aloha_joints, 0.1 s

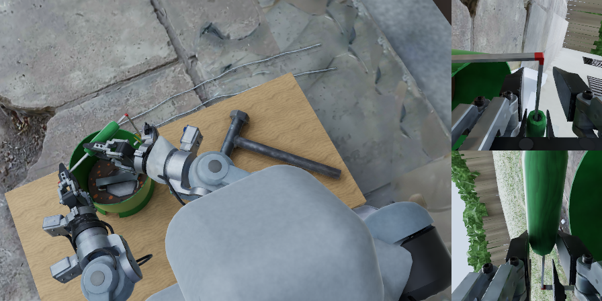R joints -54 74 -11 100 111 -2 21, 501 140 351, 66 70 -28, -25 -15 -96, 25. L joints 86 -71 -17 -119 -111 -26 -14, 479 205 346, 95 3 -32, 31 19 93, 28. Camera -29 67 1481, 33 -16 -93, -43 -90 0
[1.504, -1.238, -0.295, -2.077, -1.942, -0.451, -0.247, 0.27, -0.946, 1.297, -0.198, 1.745, 1.934, -0.043, 0.363, 0.25]

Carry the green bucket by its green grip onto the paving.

[1.616, -1.219, -0.309, -2.162, -1.937, -0.461, -0.219, 0.30, -0.946, 1.297, -0.198, 1.745, 1.934, -0.043, 0.363, 0.00]
